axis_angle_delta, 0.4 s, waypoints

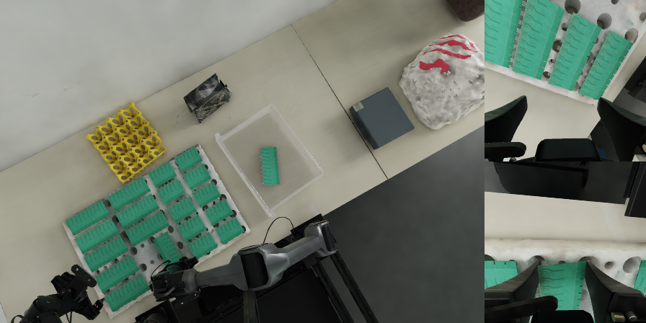R 121 156 51, 3 3 -100, -5 100 3, 59. L 203 406 127, -1 -1 -100, -92 -39 2, 98. Camera 194 -121 1111, 13 -8 -99, -48 -88 0

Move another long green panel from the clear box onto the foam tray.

right position: -0.1 0.1 -0.1; rotation: 0.15 0.96 -0.22 2.6; gripper: 2.4
left position: 0.0 0.0 0.0; gripper: 9.9
